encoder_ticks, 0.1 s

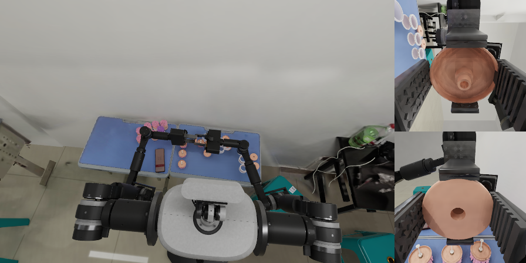R joints -74 93 71 -76 91 69 -88, 483 68 211, 4 100 -1, 100 -4 0, 49. L joints -102 -96 100 -94 -84 82 -16, 485 82 209, -3 -100 0, -1 0 100, 51. Camera -91 36 1301, 50 3 -87, 8 -100 1
1202,3102,2859,1179,3087,2837,1047,49,890,952,3182,980,1097,2986,1864,51

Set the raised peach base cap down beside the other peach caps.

1202,3102,2859,1179,3087,2837,1047,45,890,952,3182,980,1097,2986,1864,48
